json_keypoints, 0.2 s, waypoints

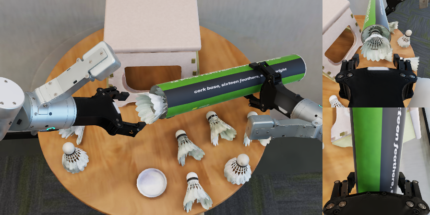R 642 -193 131, 75 56 -36, 48 -8 87, 67. L 511 72 226, 37 -68 -63, -88 -47 0, 65. Camera 157 4 859, 50 1 -87, 1 -100 -1
{"right": {"points": [552.5, -259.4, 174.5, 621.5, -189.3, 93.1, 663.3, -196.1, 169.4]}, "left": {"points": [466.9, 153.8, 302.5, 473.6, 52.0, 226.4, 548.5, 92.4, 226.5]}}

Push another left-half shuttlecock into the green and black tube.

{"right": {"points": [552.5, -259.4, 174.5, 631.0, -190.9, 110.6, 653.5, -194.5, 151.4]}, "left": {"points": [464.0, 160.2, 303.6, 488.6, 68.4, 227.2, 526.7, 89.1, 226.9]}}
